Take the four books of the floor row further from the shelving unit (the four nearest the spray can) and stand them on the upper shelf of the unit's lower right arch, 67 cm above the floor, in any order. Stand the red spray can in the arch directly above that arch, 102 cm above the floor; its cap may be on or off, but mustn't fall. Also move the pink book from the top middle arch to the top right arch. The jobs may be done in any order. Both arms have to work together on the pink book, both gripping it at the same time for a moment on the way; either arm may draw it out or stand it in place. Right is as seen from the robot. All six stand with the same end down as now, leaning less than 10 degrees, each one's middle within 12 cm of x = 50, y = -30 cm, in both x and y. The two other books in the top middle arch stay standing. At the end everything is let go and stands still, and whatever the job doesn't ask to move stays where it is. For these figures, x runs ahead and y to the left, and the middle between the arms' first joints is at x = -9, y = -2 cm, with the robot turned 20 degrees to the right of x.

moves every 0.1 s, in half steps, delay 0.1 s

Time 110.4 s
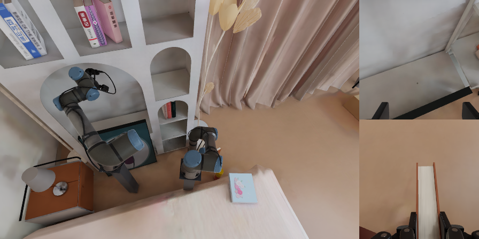C555 R602980472558575533551500414029 L360732475503588546600500493088

R500500500500500500471
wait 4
R500490500
R500482500
R500472500
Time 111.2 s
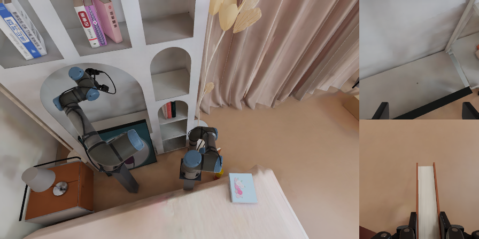C555 R602980472557575533551499414029 L360732475503588546600500493088

R501470506
R501468506
R501470506
R501470506
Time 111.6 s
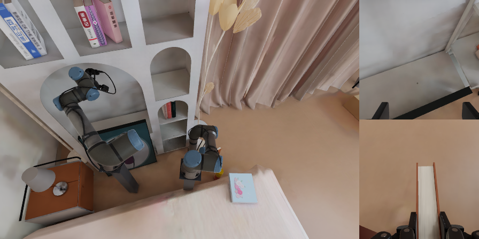C555 R602975472557575533551499414029 L360732475503588546600500493088

R501470506
R501478506
R502488504
R502496504
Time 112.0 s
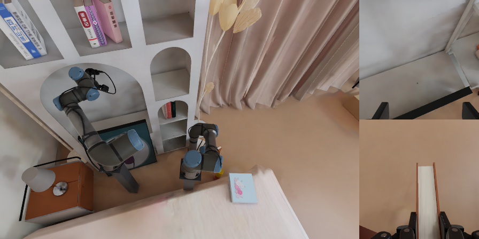C555 R602971472557575533551499414029 L360732475503588546600500493088

R500496504
R500496504
R500498504
hold
hold
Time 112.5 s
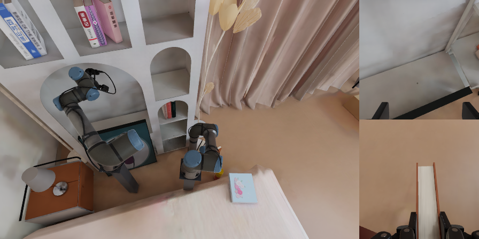C555 R602971472558575533551500414029 L360732475503588546600500493088

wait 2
R498492500
R494472503500496498490
R487440506500494498490
R481408508500492498490
R477380507500490500490
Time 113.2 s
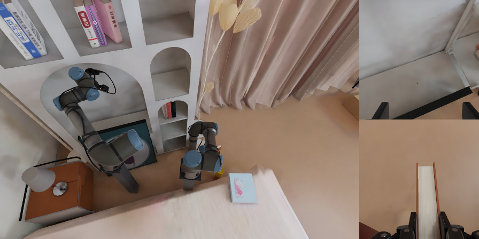C555 R601964473557574535552499415029 L360732475503588546600500493088

R471356503500488500490
R468338498500486500490
R465326490500486498490
R466322482500486498490
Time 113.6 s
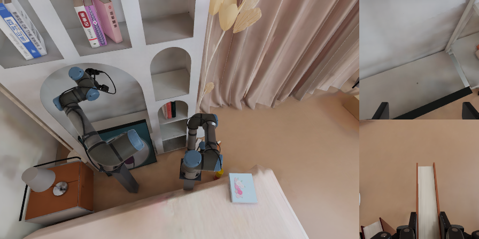C555 R596938473555574539559499419029 L360732475503588546600500493088

R467322474498486498490
R471330470498488500490
R474346469500488500490
R478370469500490500490
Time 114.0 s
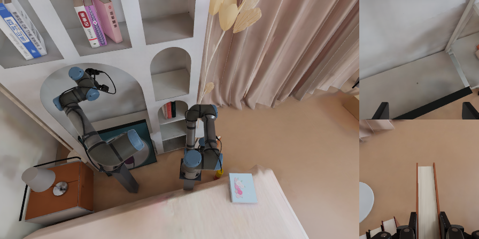C555 R590906468552574543565498424029 L360732475503588546600500493088

R483402472500492498490
R490438483
R495474491
R498492500
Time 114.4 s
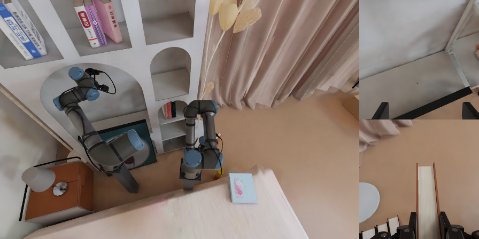C555 R587889463551573545568497427029 L360732475503588546600500493088

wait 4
R498496504500498500490
R486486516498492502490
R469470537498484504490
R453452557498474504490
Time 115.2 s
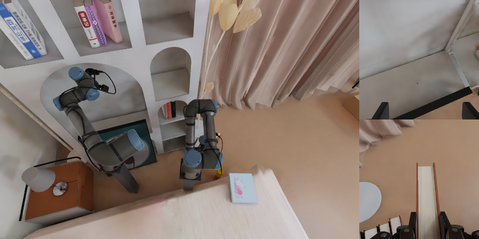C555 R586887465549574546570497429029 L360732475503588546600500493088

R437434569497468506490
R423416573497462506490
R408400574497456506490
R399390568498450504490
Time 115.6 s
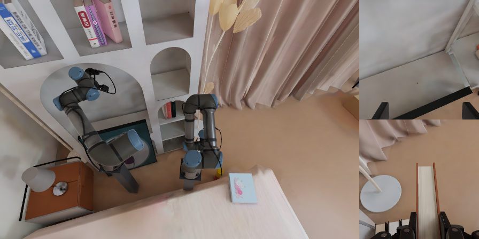C555 R574874477536576553584499445029 L360732475503588546600500493088

R390378559500446504490
R384370546502444504490
R380366530503442504490
R380366512506440503490
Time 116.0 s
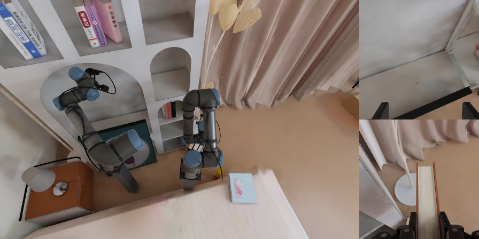C555 R554852487514577562597501476029 L360732475503588546600500493088

R382368494508440503490
R388374480510442501490
R395384469510446501490
R404396460510450501490
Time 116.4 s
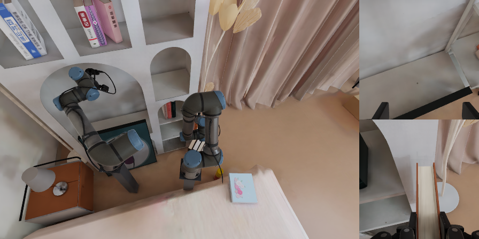C555 R533829486489574566599503514029 L360732475503588546600500493088

R417408456510454501490
R431422455510460501490
R445440459510468499490
R458456467508476501490
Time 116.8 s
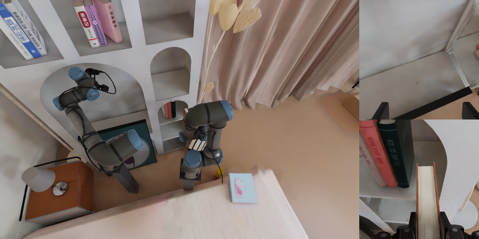C555 R518812478470570565591501541029 L360732475503588546600500493088

R474474479506486501490
R489488491502494500490
hold
hold
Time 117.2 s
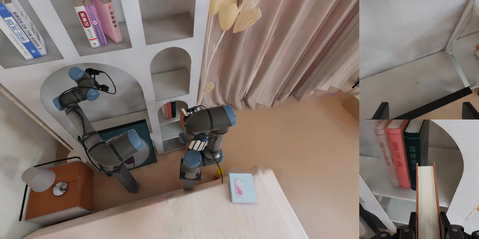C555 R514808474465568564588500548029 L360732475503588546600500493088

hold
hold
R491500525500502500490
R474502581500512500490
R446506645502524500490
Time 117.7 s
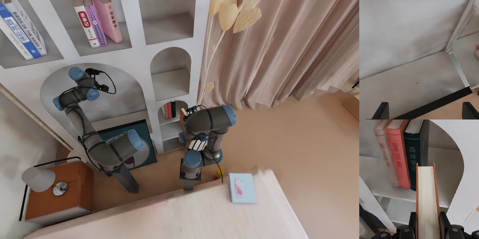C555 R513808477466568565588500547029 L360732475503588546600500493088

R420512678504532502490
R410514664505530505490
R430512614503522504490
R465508552502510502490
